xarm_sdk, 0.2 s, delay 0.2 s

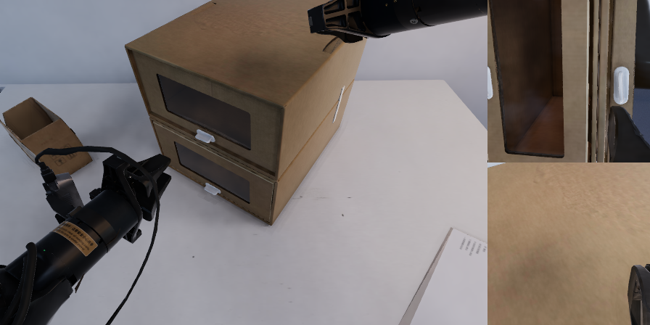R 424 -55 346, 75 43 -50, 48 -87 -2, 0. L 339 165 173, 88 -44 -19, 13 -15 98, 26. Camera 82 40 485, 66 1 -76, -1 -100 -2
right.set_servo_cartesian([424.0, -55.1, 345.9, -177.8, -60.1, 27.1])
right.set_gripper_position(0)
left.set_servo_cartesian([338.5, 164.9, 173.0, 100.9, -4.4, 62.6])
left.set_gripper_position(223)

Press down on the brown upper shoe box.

right.set_servo_cartesian([433.6, -37.7, 342.4, -178.7, -59.8, 29.1])
left.set_servo_cartesian([345.0, 153.5, 175.8, 99.2, -0.9, 61.3])
left.set_gripper_position(219)
